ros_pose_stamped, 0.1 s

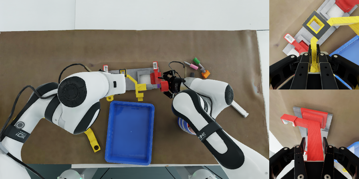R 588 -134 97, 28 52 -81, -94 -4 -35, 44. L 578 92 202, 25 -15 -96, -69 -72 -6, 11. Camera 459 2 858, 12 0 -99, -1 -100 0
right_pose: {position: {x: 0.5881, y: -0.1338, z: 0.0968}, orientation: {x: -0.720, y: 0.622, z: 0.068, w: 0.302}}
right_gripper: {position: 0.0443}
left_pose: {position: {x: 0.5785, y: 0.0924, z: 0.2018}, orientation: {x: 0.917, y: -0.371, z: 0.145, w: 0.025}}
left_gripper: {position: 0.0113}

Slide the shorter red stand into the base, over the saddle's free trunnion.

right_pose: {position: {x: 0.5844, y: -0.1534, z: 0.1017}, orientation: {x: -0.723, y: 0.617, z: 0.069, w: 0.301}}
right_gripper: {position: 0.0444}
left_pose: {position: {x: 0.5786, y: 0.0925, z: 0.2018}, orientation: {x: 0.917, y: -0.371, z: 0.145, w: 0.024}}
left_gripper: {position: 0.0001}
